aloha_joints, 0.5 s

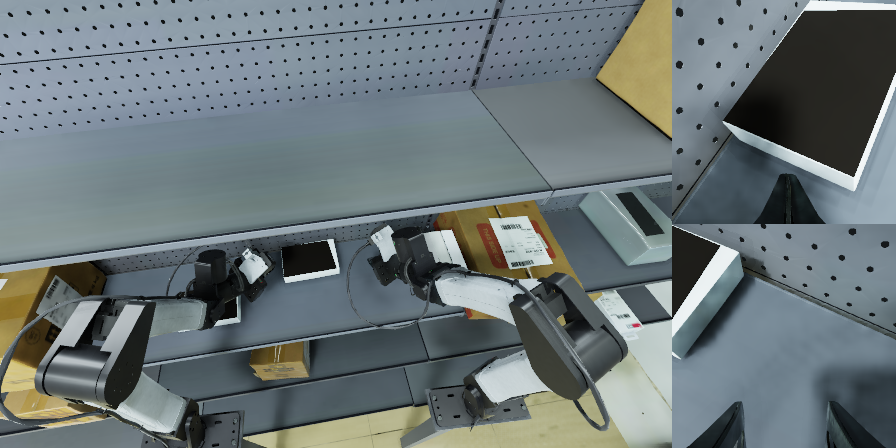R joints 24 84 36 8 -2 -6, 350 -143 85, 68 36 -64, 50 -86 6, 39. L joints -13 94 30 31 28 35, 359 146 67, 61 -62 -49, -78 -57 -26, 0. Camera -96 -7 807, 62 -4 -78, -10 -99 -2
[-0.230, 1.641, 0.527, 0.533, 0.487, 0.602, 0.00, 0.425, 1.471, 0.631, 0.145, -0.040, -0.111, 0.40]

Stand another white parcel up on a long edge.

[-0.230, 1.641, 0.527, 0.533, 0.488, 0.602, 0.00, 0.404, 1.706, 0.686, 0.436, -0.377, -0.240, 0.40]
